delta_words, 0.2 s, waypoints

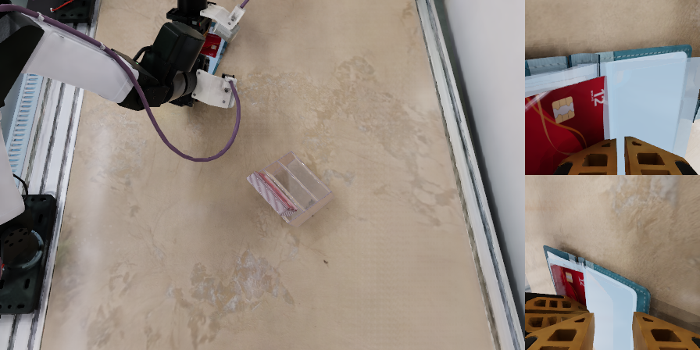R -119 725 582, 23 69 69, -25 73 -64, 22. L -141 734 649, -10 91 -40, -26 -41 -87, 0. Camera 753, 1 90 44, 100 -1 0

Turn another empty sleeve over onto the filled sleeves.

R right 2 up 7 away 5 tipaway 1 tipright 1 close 1 L left 2 down 8 away 4 tipaway 1 ccw 1 tipleft 1
